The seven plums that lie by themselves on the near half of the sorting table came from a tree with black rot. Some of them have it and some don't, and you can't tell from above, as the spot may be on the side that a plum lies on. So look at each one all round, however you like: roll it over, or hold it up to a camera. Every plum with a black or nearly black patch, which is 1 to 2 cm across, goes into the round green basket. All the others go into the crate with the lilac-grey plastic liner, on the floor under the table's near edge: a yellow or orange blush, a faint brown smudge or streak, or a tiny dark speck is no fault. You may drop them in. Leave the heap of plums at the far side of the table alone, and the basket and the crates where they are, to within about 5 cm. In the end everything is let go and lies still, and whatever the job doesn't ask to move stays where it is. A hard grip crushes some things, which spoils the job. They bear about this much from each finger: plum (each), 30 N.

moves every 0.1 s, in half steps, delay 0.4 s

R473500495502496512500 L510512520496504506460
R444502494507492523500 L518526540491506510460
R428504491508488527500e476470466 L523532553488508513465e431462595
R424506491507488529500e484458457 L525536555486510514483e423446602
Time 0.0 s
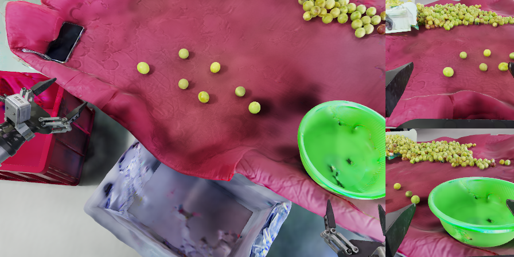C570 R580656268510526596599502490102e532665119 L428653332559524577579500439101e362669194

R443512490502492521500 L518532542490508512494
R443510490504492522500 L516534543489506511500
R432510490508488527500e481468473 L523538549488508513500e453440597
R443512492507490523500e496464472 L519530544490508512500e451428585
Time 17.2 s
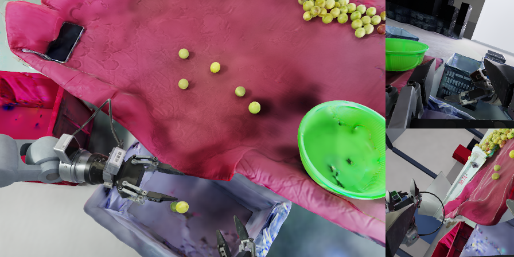C570 R516678260464483592548581534102e518657110 L492651273597491479477471407056e348604274

hold
hold
L506506511499500503500e505498507
L523528538496494512500e520496524
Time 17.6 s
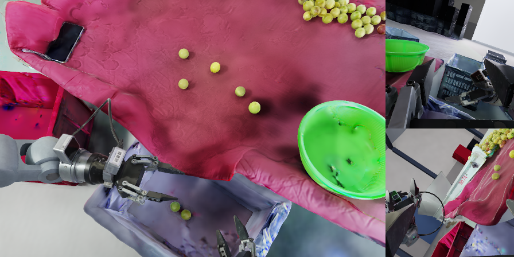C570 R516678260464483592548581534102e518657110 L492651273597491479477471407056e348604275

L545560579495488526500e541490546
L564584612495482536500e564486566
L579602639497476542500e587482576
L586612651499474548500e606478582
L590612656501472553500e624474579
L590600656506472555500e638470571
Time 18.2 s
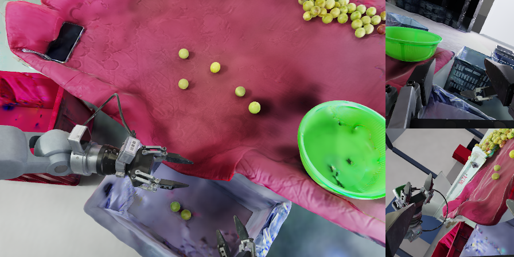C570 R516678260464483592548581534102e518657110 L499660284599503485487465407056e355603281

L589582644510472554500e649470559
L584562626513474551500e651470543
L580540598514478548500e649470527
L573520575515480544500e640472513
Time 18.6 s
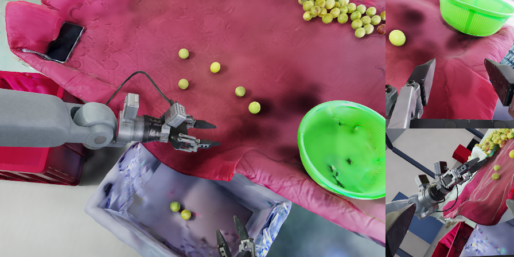C570 R516678260464483592548581534102e518657110 L516684314592539504519464409056e377598297

L567504552514486536500e625476502
L554496531511490530500e602482493
L538492522510492522500e576486490
L526490512506496511500e545490494
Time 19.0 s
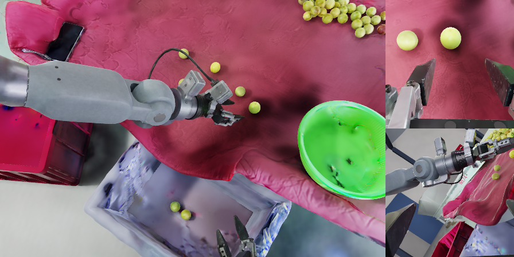C570 R516678260464483592548581534102e518657110 L531697334572566521544481412056e405593305

L507496508e516496496
L498498507
L498498505
L497498503
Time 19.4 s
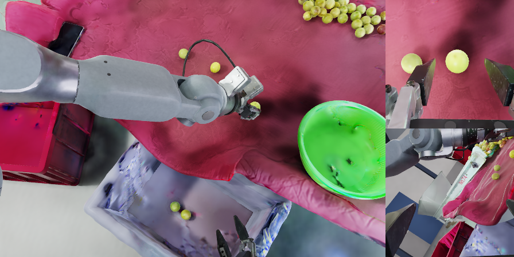C570 R516678260464483592548581534102e518657110 L543698340553579532553499415056e427589305

L497498503
hold
hold
hold
L503510501
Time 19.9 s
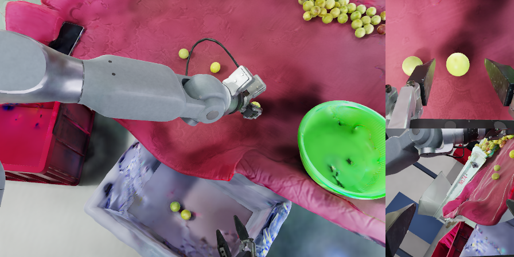C570 R516678260464483592548581534102e518657110 L543698341552579533554500416056e429589304

L505520502
L506528500
L504530500e500536506
L504528500e498540505
L504528500
L507524502
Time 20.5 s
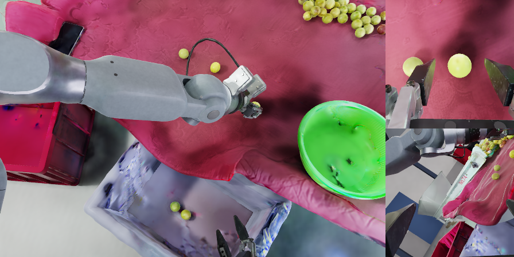C570 R516678260464483592548581534102e518657110 L544699342551579533554500416056e429591304

L506522500
L506518500e499528503
L504518499500500500494e495532504
L504516499500498500494
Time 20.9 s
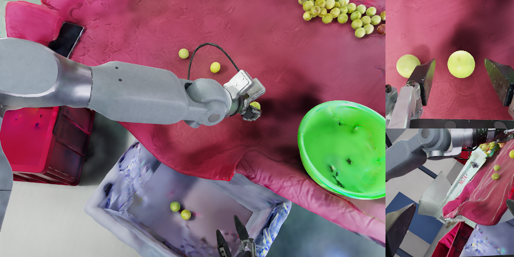C570 R516678260464483592548581534102e518657110 L544705342551579533554501416056e430596305

L504516500
L504512500
L502506499499500498477
L501502497499502498477e488518502
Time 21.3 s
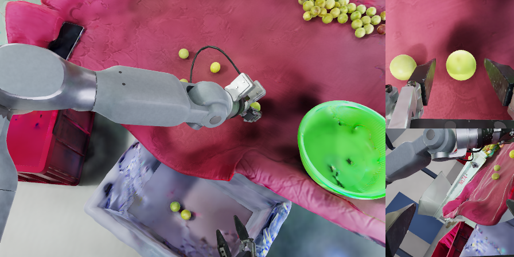C570 R516678260464483592548581534102e518657110 L545708343551579534554501416054e430601306

L501502497500502500484e488518502
L502502495498500501494
L502502495498500501494
L501502497500500500495
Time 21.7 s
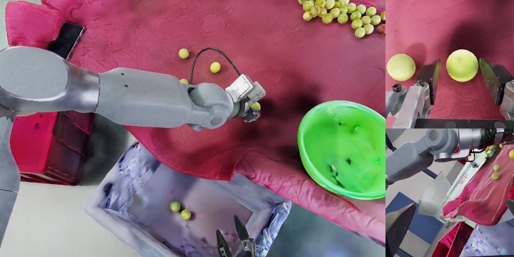C570 R516678260464483592548581534102e518657110 L545709343551579534554501416040e430602306

L499502498500500500505
hold
hold
hold
